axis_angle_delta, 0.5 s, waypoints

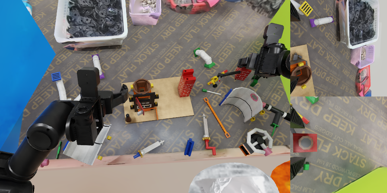R 637 -424 115, 46 -13 -88, -26 -97 0, 55. L 496 119 216, 79 -13 -59, -10 -99 9, 94. Camera 146 3 873, 42 0 -91, 0 -100 0

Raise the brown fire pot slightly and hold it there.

right position: 0.0 0.0 0.0; gripper: 5.5
left position: 3.5 -10.1 -7.4; rotation: 0.11 0.96 0.27 37.4
